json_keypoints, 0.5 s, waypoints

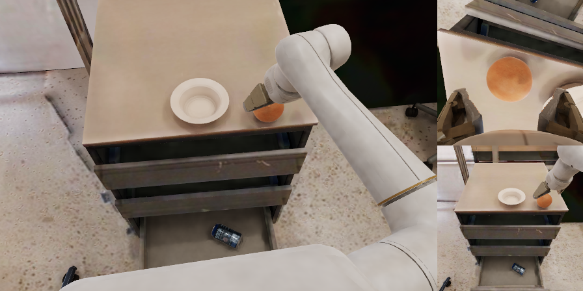R 672 -219 82, 35 9 -93, -25 97 0, 119. Camera 135 -2 760, 53 -8 -84, -15 -99 0
{"arm": {"points": [629.7, -228.9, 194.0, 689.3, -286.1, 82.5, 654.9, -151.1, 82.0]}}

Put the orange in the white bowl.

{"arm": {"points": [640.9, -226.6, 163.6, 699.8, -284.5, 51.9, 665.7, -148.5, 51.4]}}
